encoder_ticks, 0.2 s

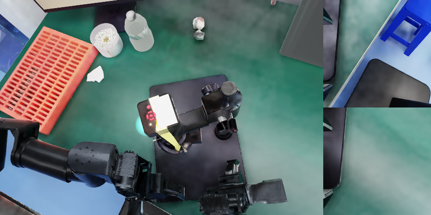R joints 22 -22 23 -120 -83 -2 -75, 297 -188 25, 37 -12 -92, -81 -52 -26, 87. L joints -24 41 -83 -120 -45 11 -58, 172 -22 29, -10 -44 -89, -46 81 -35, 87. Camera 222 -145 850, 22 30 -93, 40 -90 -19
2301,1796,2309,682,1105,2029,1197,87,1778,2511,1102,687,1536,2173,1388,87

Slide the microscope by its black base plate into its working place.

2295,1792,2306,683,1099,2035,1200,76,1778,2507,1103,688,1534,2179,1389,80
